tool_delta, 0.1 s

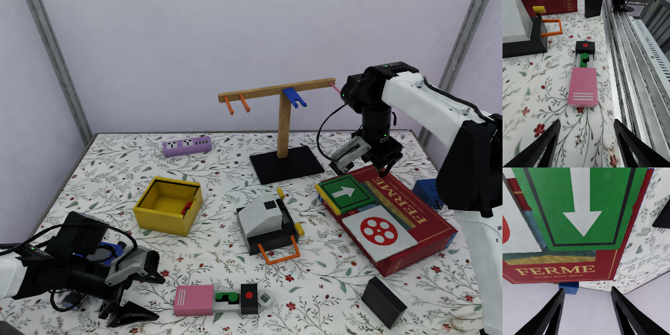R 299 516 601, 24 97 9, -38 0 93, 60. L -196 601 310, 79 61 2, 5 -4 -100, 73. Camera 647, -1 65 76, 100 1 0

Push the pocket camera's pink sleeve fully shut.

R502500499500500500499 L506498499500506504501
